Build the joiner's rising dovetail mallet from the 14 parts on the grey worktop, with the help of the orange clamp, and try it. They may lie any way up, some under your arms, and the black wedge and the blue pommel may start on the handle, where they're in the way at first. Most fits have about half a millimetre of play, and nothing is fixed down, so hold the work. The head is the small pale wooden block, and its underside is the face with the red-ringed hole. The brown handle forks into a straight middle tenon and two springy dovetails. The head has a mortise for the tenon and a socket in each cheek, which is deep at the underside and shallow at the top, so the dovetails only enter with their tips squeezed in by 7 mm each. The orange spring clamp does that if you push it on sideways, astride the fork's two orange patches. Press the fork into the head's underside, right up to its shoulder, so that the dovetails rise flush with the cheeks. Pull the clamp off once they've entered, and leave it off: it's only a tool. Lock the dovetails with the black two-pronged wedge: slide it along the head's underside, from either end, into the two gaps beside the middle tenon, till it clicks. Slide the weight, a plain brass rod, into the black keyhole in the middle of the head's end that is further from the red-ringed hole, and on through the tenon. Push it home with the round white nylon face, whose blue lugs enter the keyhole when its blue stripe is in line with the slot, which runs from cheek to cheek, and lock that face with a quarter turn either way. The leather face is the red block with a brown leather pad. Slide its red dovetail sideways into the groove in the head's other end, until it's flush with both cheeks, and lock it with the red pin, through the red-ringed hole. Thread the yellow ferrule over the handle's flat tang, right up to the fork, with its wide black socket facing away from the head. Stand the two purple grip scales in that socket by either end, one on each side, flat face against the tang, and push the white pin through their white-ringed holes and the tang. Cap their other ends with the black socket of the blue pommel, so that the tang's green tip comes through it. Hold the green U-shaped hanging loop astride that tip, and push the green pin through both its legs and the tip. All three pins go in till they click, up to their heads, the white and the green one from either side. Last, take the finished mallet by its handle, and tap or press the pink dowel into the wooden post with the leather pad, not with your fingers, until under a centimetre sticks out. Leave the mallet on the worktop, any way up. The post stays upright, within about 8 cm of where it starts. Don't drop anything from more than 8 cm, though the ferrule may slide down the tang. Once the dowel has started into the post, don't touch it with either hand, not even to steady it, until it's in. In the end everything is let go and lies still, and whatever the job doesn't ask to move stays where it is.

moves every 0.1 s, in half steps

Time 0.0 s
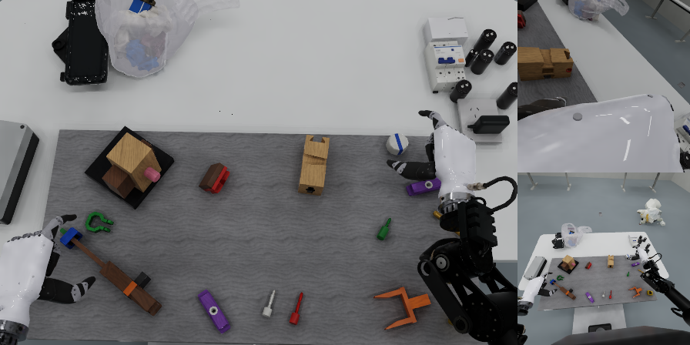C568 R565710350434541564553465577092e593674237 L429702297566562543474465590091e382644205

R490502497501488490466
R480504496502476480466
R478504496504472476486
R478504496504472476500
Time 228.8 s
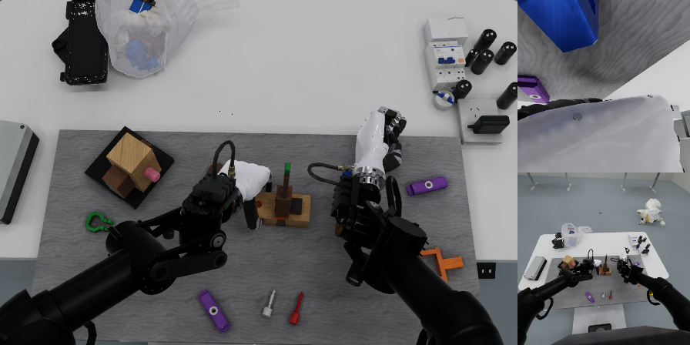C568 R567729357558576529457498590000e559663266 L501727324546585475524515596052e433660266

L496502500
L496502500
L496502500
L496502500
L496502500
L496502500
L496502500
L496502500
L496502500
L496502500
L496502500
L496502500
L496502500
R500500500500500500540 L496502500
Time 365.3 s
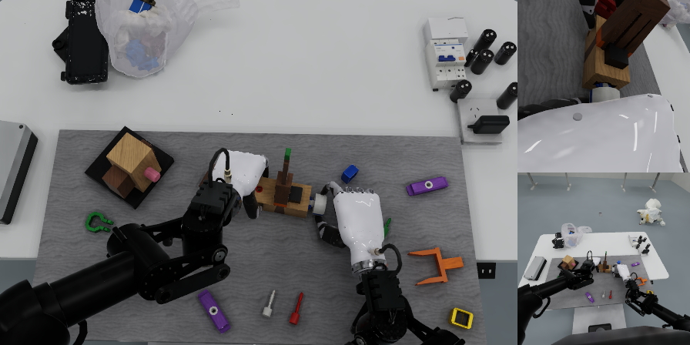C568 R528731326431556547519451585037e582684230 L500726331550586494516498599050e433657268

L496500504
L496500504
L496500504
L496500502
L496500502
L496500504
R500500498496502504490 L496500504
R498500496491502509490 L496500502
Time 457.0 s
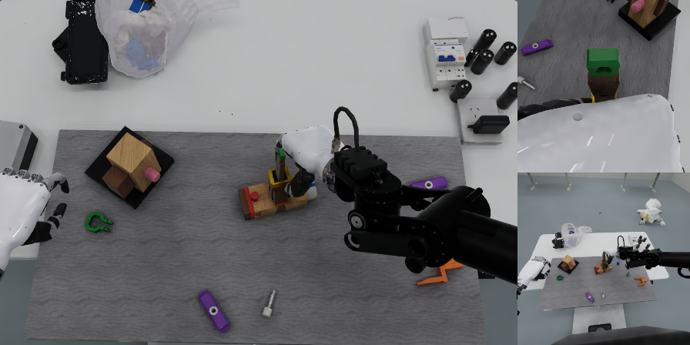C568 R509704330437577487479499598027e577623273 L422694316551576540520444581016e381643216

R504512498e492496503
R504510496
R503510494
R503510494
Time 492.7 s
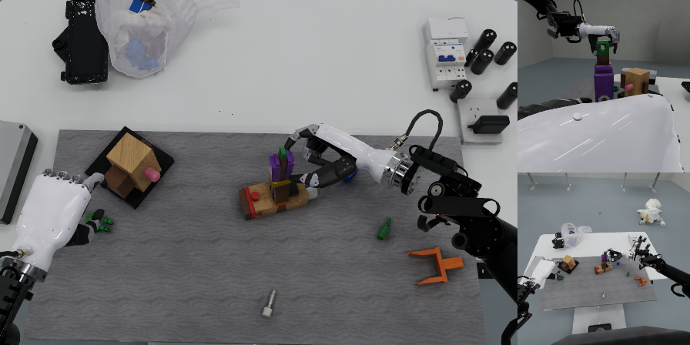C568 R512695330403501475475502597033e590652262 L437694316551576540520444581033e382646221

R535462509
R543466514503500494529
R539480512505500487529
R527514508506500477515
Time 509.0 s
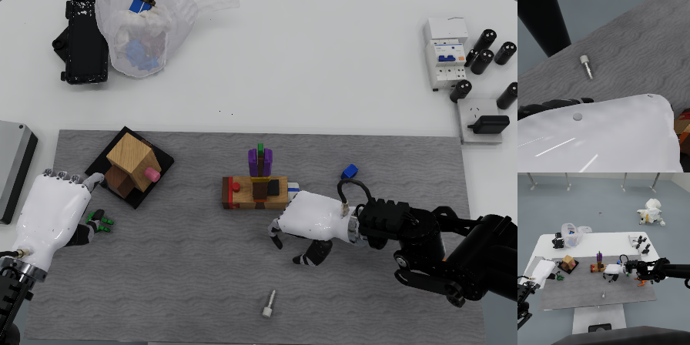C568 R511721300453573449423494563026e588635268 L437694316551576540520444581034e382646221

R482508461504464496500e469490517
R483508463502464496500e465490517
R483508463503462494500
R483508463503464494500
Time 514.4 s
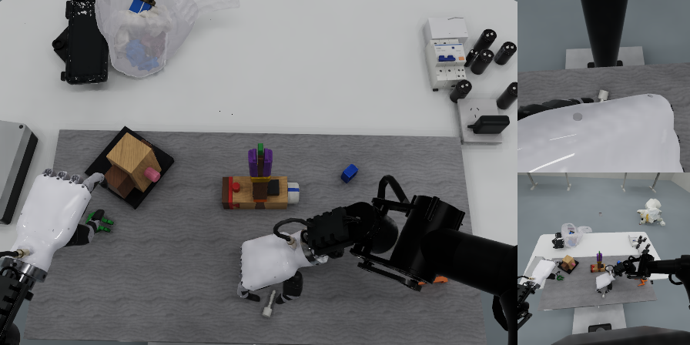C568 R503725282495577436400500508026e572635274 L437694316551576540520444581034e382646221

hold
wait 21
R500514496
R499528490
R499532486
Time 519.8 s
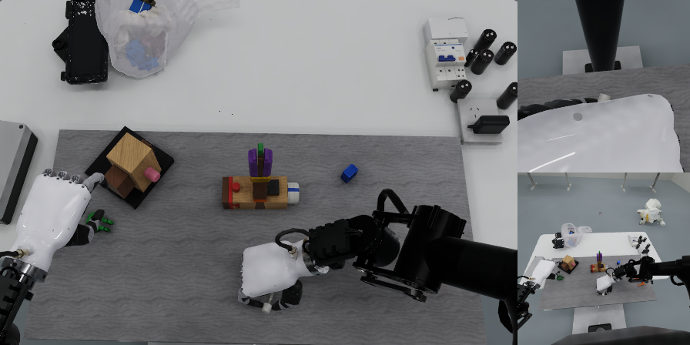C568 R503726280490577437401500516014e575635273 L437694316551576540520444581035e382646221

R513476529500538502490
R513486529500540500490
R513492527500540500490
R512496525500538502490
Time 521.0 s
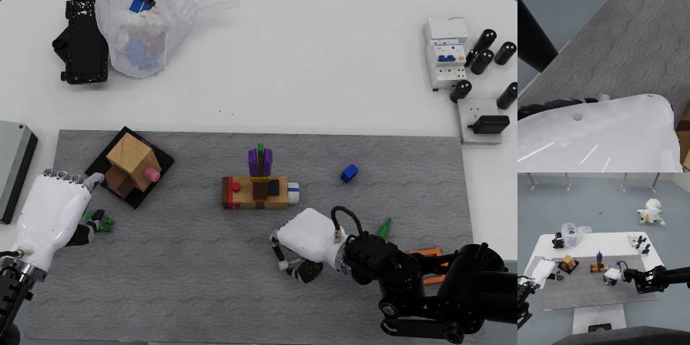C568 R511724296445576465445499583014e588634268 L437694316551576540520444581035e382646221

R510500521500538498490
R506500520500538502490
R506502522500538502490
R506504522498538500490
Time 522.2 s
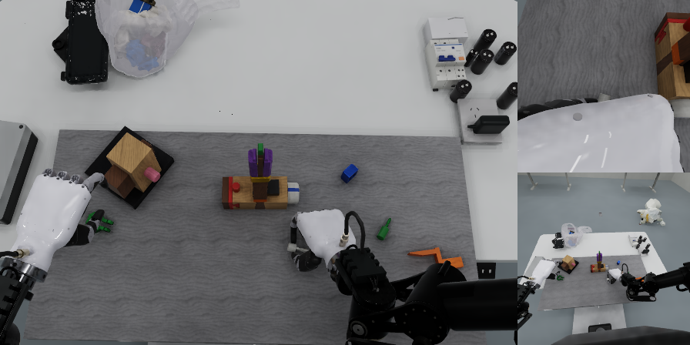C568 R515730305436576497494499600014e581641270 L437694316551576540520444581035e382646221

R498512502
R500508502
R500506500
hold
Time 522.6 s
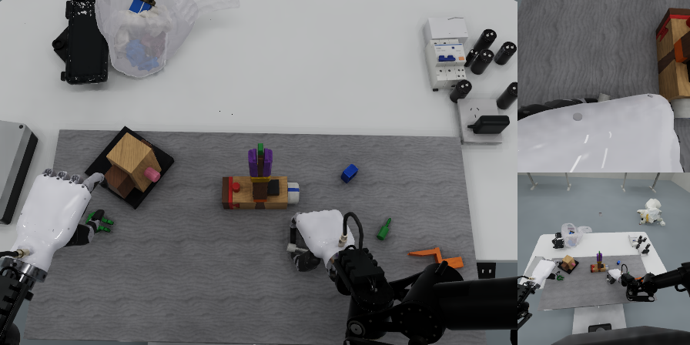C568 R515732306436577497494499600014e580642271 L437694316551576540520444581035e382646221

hold
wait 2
R500506500496500502490
R500510500490498503490
R502512502490498503490
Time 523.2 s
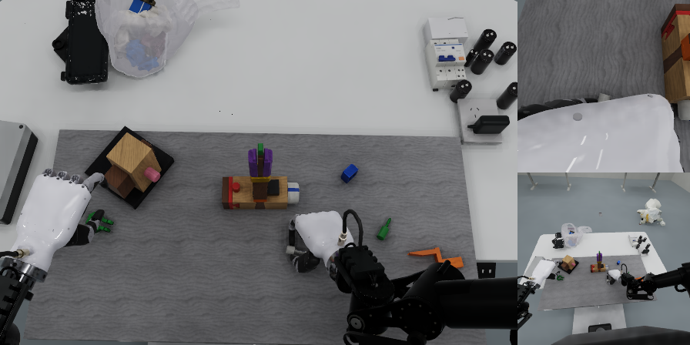C568 R514734305435576493493502600014e580642270 L437694316551576540520444581035e382646221

R505512506492498505490
R504508502494500503516
R504502504498500500516
R502500502500500500512
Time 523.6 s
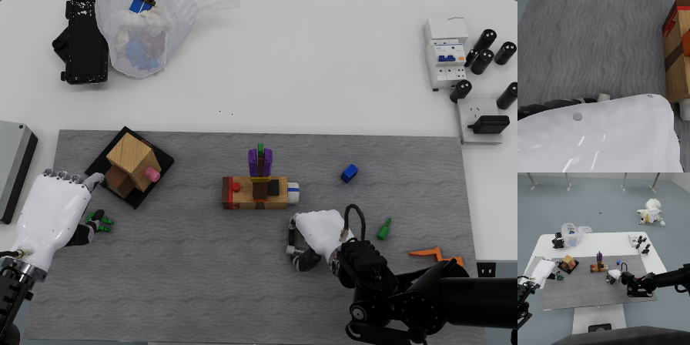C568 R514735305434574490491506599017e581643270 L437694316551576540520444581035e382646221

R502500502500500500506
R502500502500502500506
R502500502500502500506
R502502500500500500506
R502502502500500500506
R502500502500500500506
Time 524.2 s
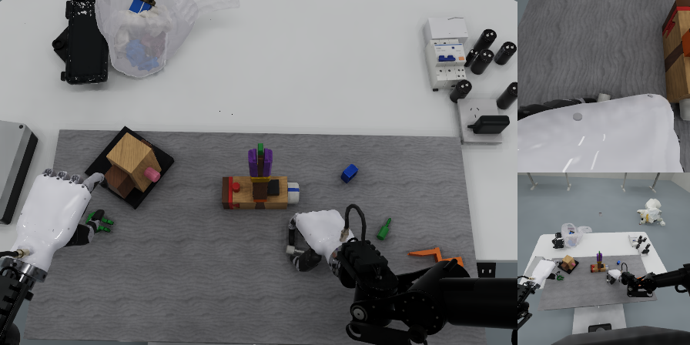C568 R514735305433574490491506599017e581643270 L437694316551576540520444581035e383646221

R502500502500502500506
R502500502500502500506
R510484501500500500506 L528512493494500497487
R516466502500500498506 L555524489487502491487
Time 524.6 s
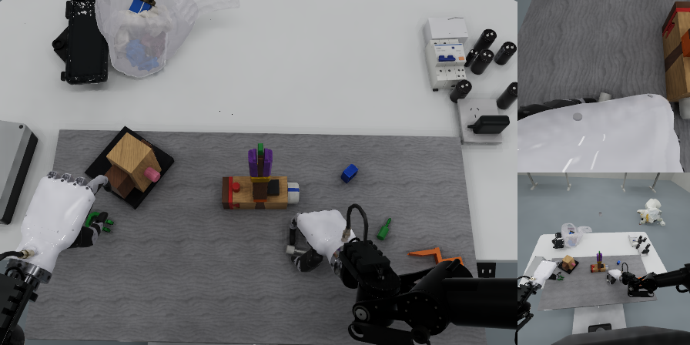C568 R515734305433574490491506599020e582643269 L438696315551577538519446582033e383647221

R519456506 L571526487487504487494
R511468505 L546512494493502491500
R519470508504500502500 L548512494491504493500
R529462507506498501500e522458494 L558522493487504491500
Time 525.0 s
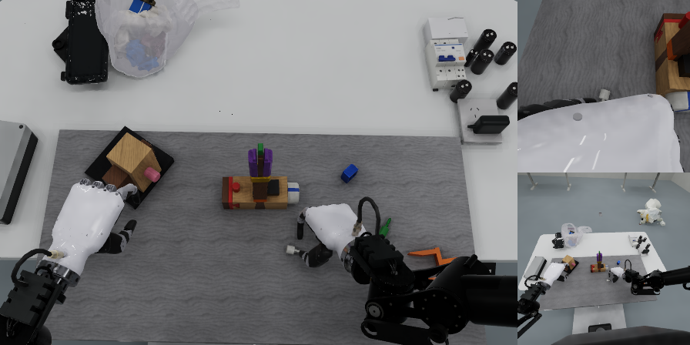C568 R519726306433574491491505599021e586636269 L450701313558576529518453586026e386653224

R537454511508498499500e525450492 L572524491485504489500
R525470508506500497500 L546514496491502493500
R535472509512498499500 L548512496491502495500
R551466509520496498500 L556522493487502493500
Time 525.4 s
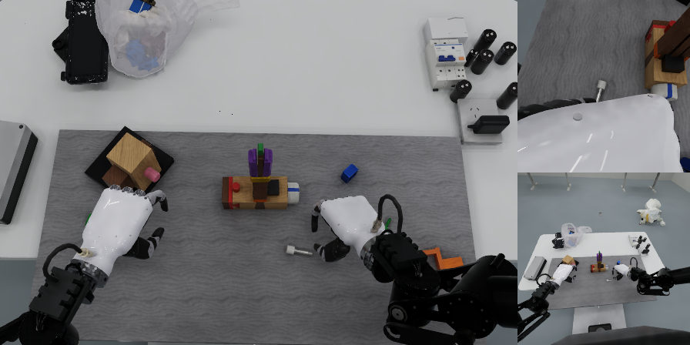C568 R526719308434575495489497599021e591629266 L461706311561576522518460590026e391659227

R566460514522498498500 L572524491485504491500
R543474508514498499500 L548514498491502495500e531534505
R543474508514500497500 L550512497491502495500e535536505
R549468507520500494500 L561526490485502493500
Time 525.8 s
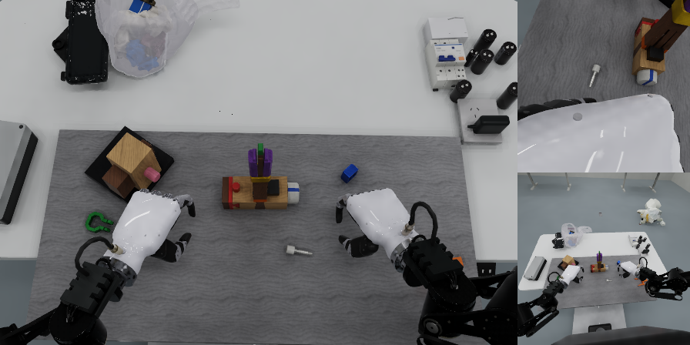C568 R535713310435576504487484598021e598625261 L472710310564575514518468593026e397665230

R559464511523502492500 L571528489483502494500
R539478504514502495500e533502469 L548512498489502495500
R537478505514502495500e535508465 L550512497490502497500
R547472506520504494500 L558522497488502497500e551534511
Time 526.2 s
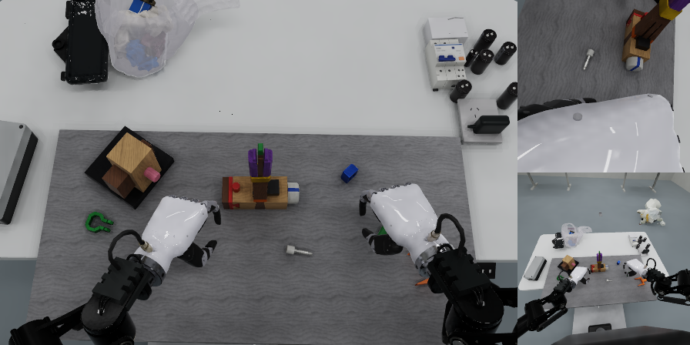C568 R544707311439578515486472595021e604624255 L482715308566575506518476595026e404670233

R555468509523506492500 L574524495486502495500e563538512
R536482503514504495500 L552514495489502495500
R534482503514502495500e529510463 L552512495488502497500
R539474504517502492500e534512455 L556520497486500499500
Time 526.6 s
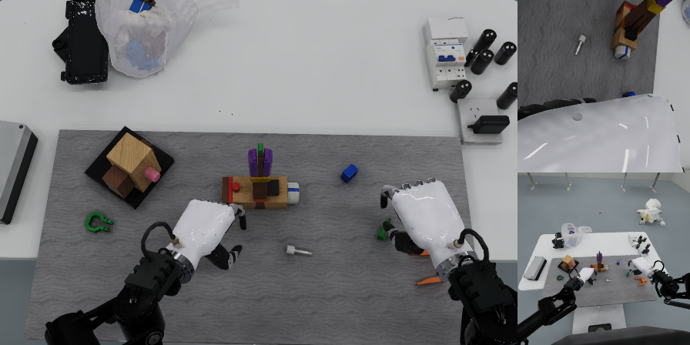C568 R552702313443578526486460590021e609624249 L492720307567574499518485597026e413675235

R547476504515506493500 L562516496488502497500e558520515
R537478505514504495500 L552512499490502497500e549516509
R520488504508504497500 L532506499
R518492500506502497500e516514472 L526504498496500500500
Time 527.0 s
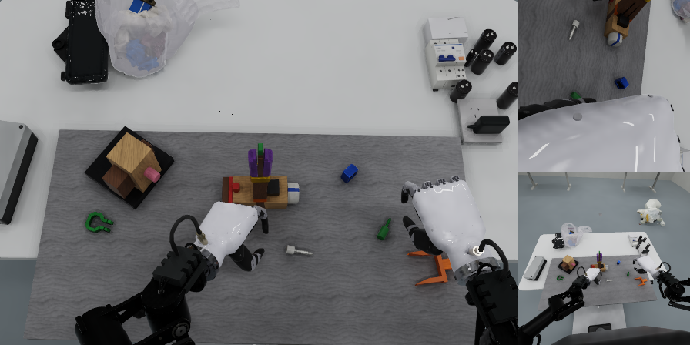C568 R558699314447578533486453587021e612625244 L501722307568573493519491598026e421678238

R520486500510502495500e519518466 L524508500494500501500
R526488502510504495500 L528506497
R520492500508502497500 L522504500496500500500
R516492502506502497500 L518504498
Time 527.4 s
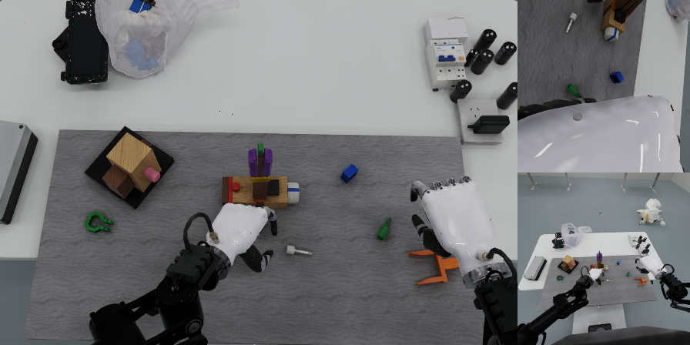C568 R561697314449577538485448584021e615627239 L505724306567573491519495598026e425679239

R514492503 L514502501498500500500
R512492503504502498500 L512502501498500500500
R512492503506502497500e508512479 L512502501496500500500
R512492503e508514477 L512502499
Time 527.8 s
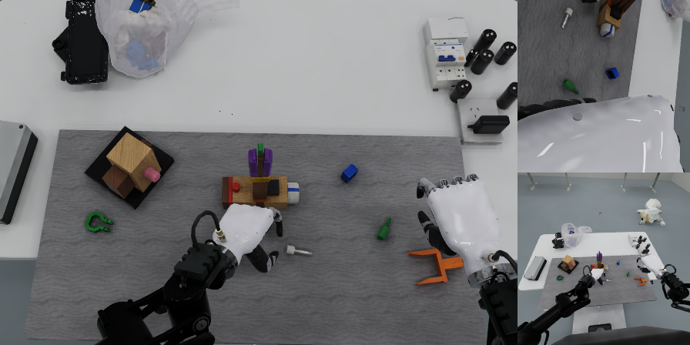C568 R563695314450576541485446583021e616628236 L507725306567573489519497598026e427679240

R514496499502502498500 L510500501
R508496499 L506500501
hold
hold
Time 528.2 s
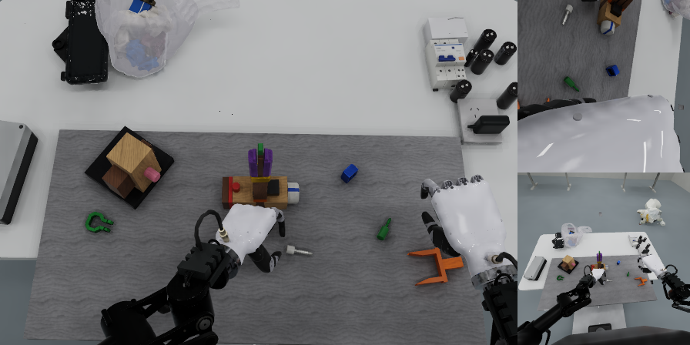C568 R564695314451576542485446583021e617629234 L508725306567573489519498598026e429679240

hold
L508514499500498500500
L512528499
L514528495
L508516495
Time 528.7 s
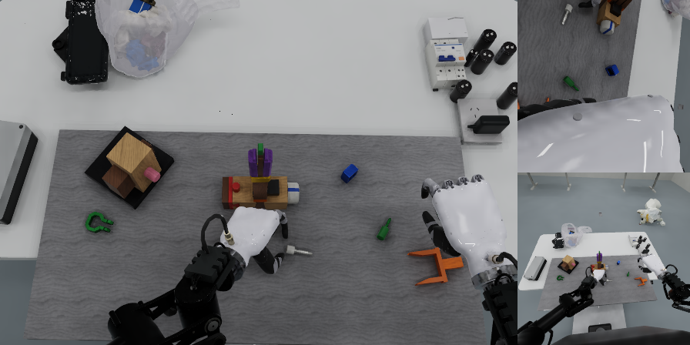C568 R564695314451576542485445583021e617629234 L510729306567573490518497598026e431680240

L508514497
L508516497
L508514497498498500500
L506512497e501496512
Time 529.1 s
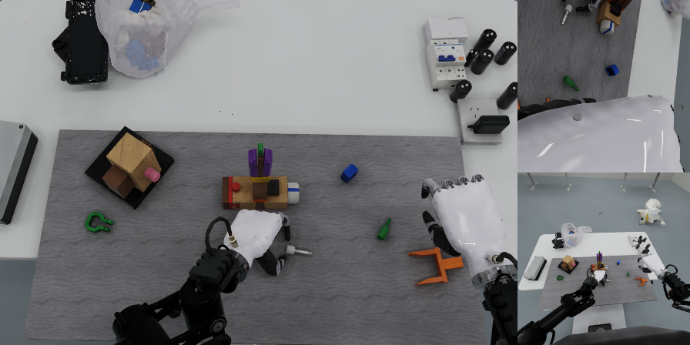C568 R564695314451576542485445582022e617629234 L511732305567573490517498598026e432680240

L506510497e497494512
L499506506
L498508504
L500508500
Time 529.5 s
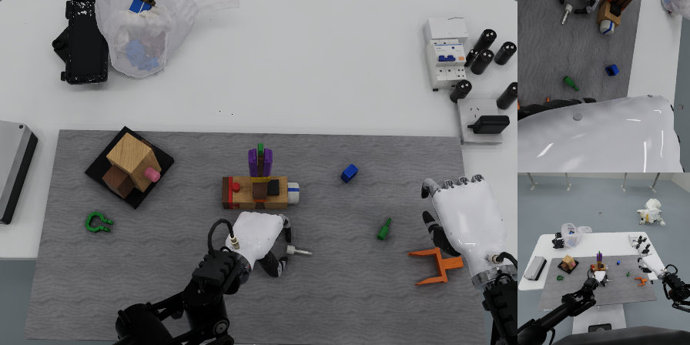C568 R564695314451576542485445582022e617629234 L511734306567573490516498599026e432679241

L504502500500502500492
L502500500500502500492
hold
hold
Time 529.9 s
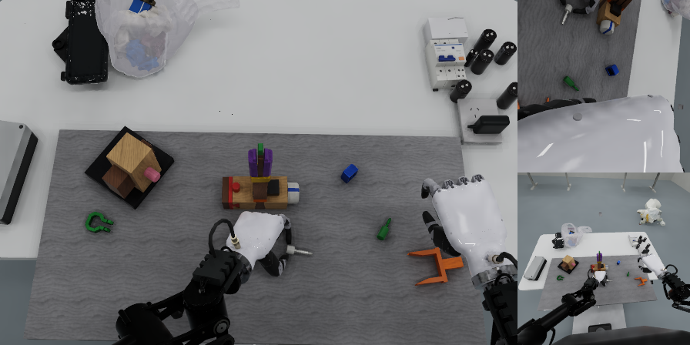C568 R564695314451576542485445582022e617629234 L512734305567573490517498598018e433679242

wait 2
L500502498
L500504498
L500504500500500500484
L500502500500498500484
L500500500500498500491
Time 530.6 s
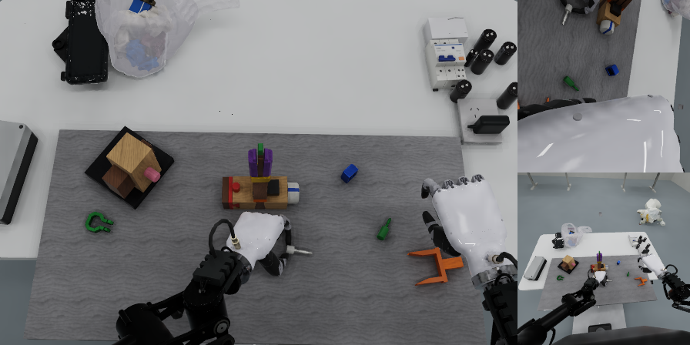C568 R564694314451576542485445582022e617629234 L512734305567573490517498599012e433679242

L500500500500500500491e497496506
L500500500500500500491e497496506
L496500504
hold
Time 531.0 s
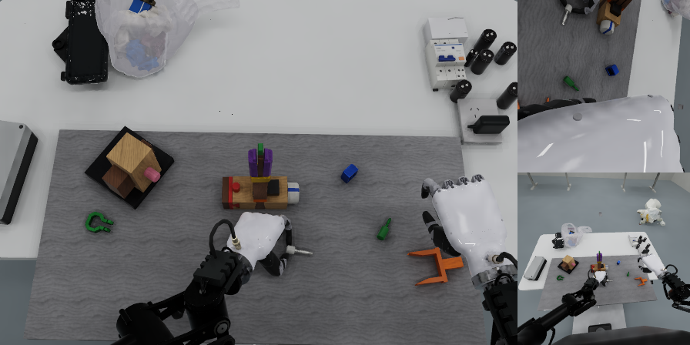C568 R564694314451576542485445582022e617629235 L512734305567573490517498598012e432679242

hold
hold
R471498511493500509509 L500480500
R444496519484498518509 L500460500
R434490520486494517506 L502456502
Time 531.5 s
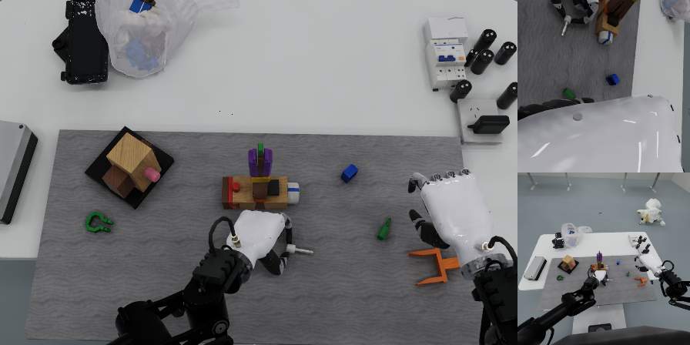C568 R558695316445576536489451587028e615630238 L512730305567573490517499599012e431678243

R436488522486496517500 L484452505502504496491
R434490524482498520500 L467442507501508492491
R436488522484498518500 L459446512501508492491
R438490522486498517500e481516532 L455454512501506494491
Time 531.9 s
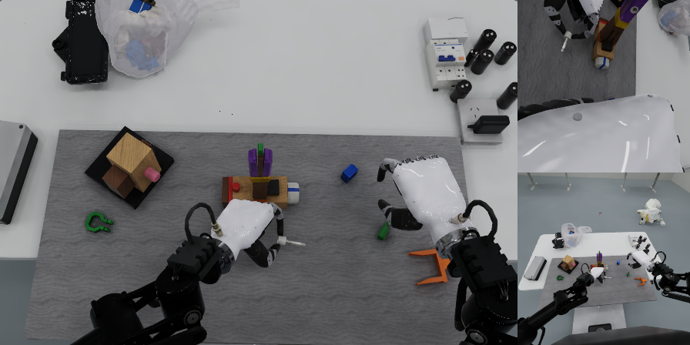C568 R546693320436572526494462592028e612631244 L506719307571570487521498598012e423676243

R434490522484498518500e477516536 L449452513502502496491
R434490520482500518500 L445452513502502496491
R432488520484500518500 L445456515502498496491
R430488523482500518500 L444458521
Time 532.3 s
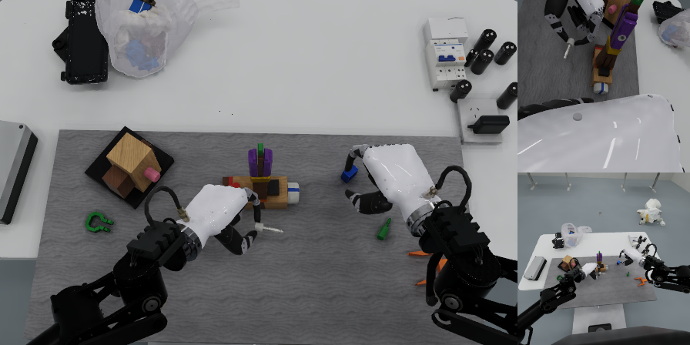C568 R533692324427566517499475597028e607634252 L496709310573567487521496598012e414672243

R434490522482498518500 L448460521500496500491
R434488522484498518500 L451462533500492500491
R434490520482500518500e458494542 L454464540498490498491
R432488520482500518500e456490542 L458466544498490498491
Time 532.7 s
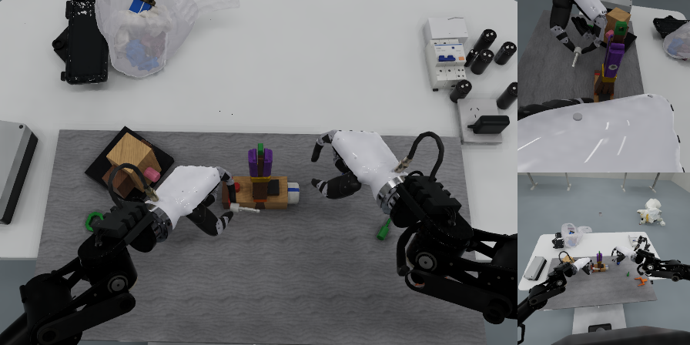C568 R520690328419558508502489599028e600635259 L486701316575566490515497599012e409669244

R438488520485500513500 L458468548500490500491e499492510
R441492518485500513500 L460468548500488498491e501494510
R447492517485500513500 L469472539498488498491
R467494509493500509500e476488518 L482484522500494500491
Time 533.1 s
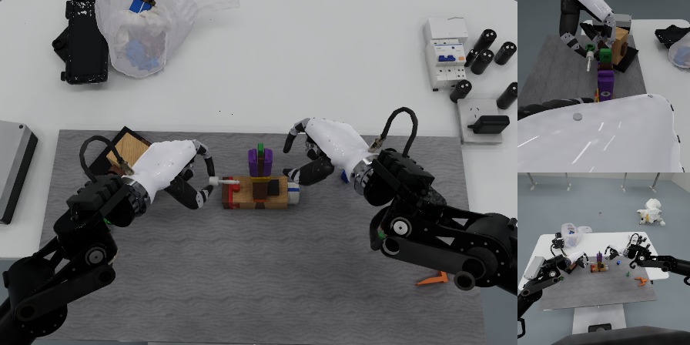C568 R509689331414551502503500600028e593635265 L479696325576565496507498600012e409667247

R486496503e487480511 L492484523500494498491
L495486529500490498491
L499484530502490498491
L502486522500494498491
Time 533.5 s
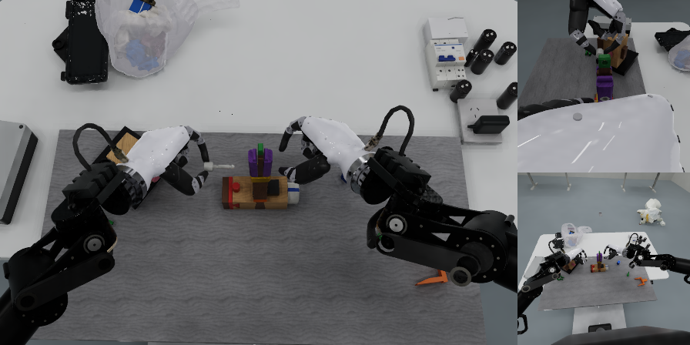C568 R509689331414550502503500600028e591633266 L477693330577564501501498600012e411667249

L509494511
Re494482505 L514500503
Re492480505 L516504499
L514504501
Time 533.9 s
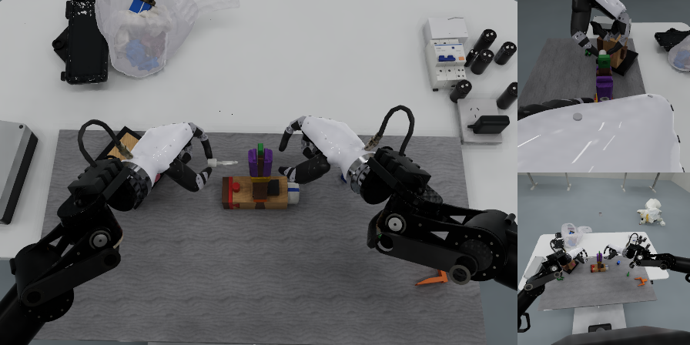C568 R508689331413550502503500600028e591631266 L479694331577564501500499600012e412667250

L514504501e516512497
L514504499e518514496
L518508496
Re492482505 L510506497
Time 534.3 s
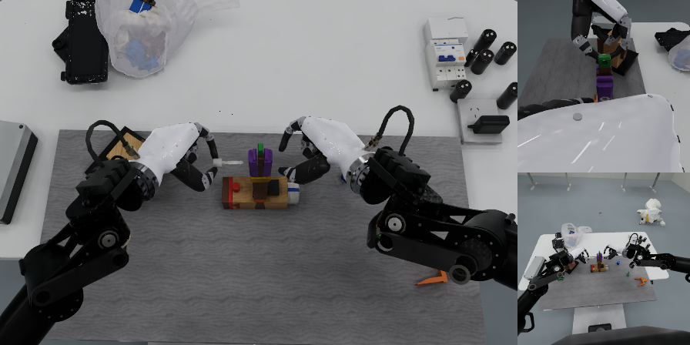C568 R508689331413550502503500600028e591630267 L481694331577564501500498600012e415669250

Re494482505 L506502497
hold
hold
hold
hold
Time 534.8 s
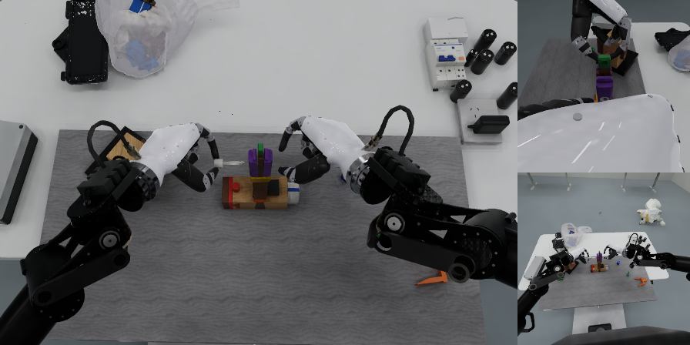C568 R508689331413550502503500600028e590629267 L481694331577564501500498600012e415669250

hold
hold
hold
hold
R490514501
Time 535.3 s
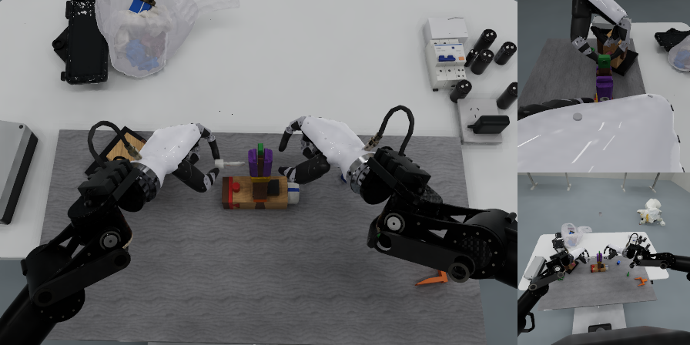C568 R508689331413550502503500600028e590628267 L482694331577564501500498600012e415669250

R484524501
R484528498
R488524499498498498500
R490520499
